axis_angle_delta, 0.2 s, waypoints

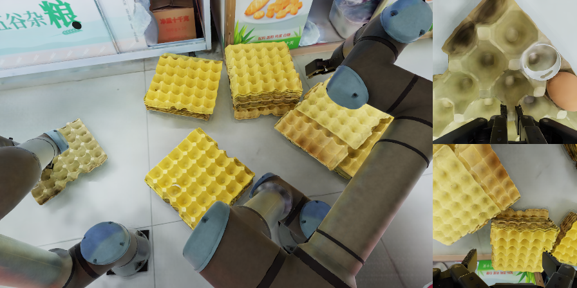R 370 -359 418, 48 0 -88, -2 100 -1, 88. L 337 627 60, 20 -3 -98, 16 99 0, 13. Camera -143 -6 962, 50 -3 -87, -9 -100 -1

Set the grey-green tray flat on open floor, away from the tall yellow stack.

left position: 0.0 0.0 -0.9; rotation: -0.41 0.76 0.50 0.1; gripper: 0.0
